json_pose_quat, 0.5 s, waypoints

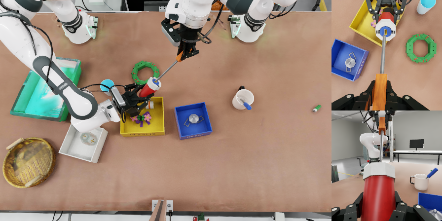R 474 -58 204, -52 85 -8, 85 52 0, 53. L 391 86 356, 8 -15 -99, -85 -52 1, 22. Camera 860 33 1039, -32 -1 -95, 0 100 -1
{"right": {"position": [0.474, -0.058, 0.204], "rotation": [0.591, -0.360, -0.642, -0.329], "gripper": 0.053}, "left": {"position": [0.391, 0.086, 0.356], "rotation": [0.045, 0.869, -0.488, 0.072], "gripper": 0.022}}

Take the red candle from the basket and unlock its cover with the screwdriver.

{"right": {"position": [0.476, -0.056, 0.209], "rotation": [0.593, -0.363, -0.637, -0.334], "gripper": 0.013}, "left": {"gripper": 0.000}}
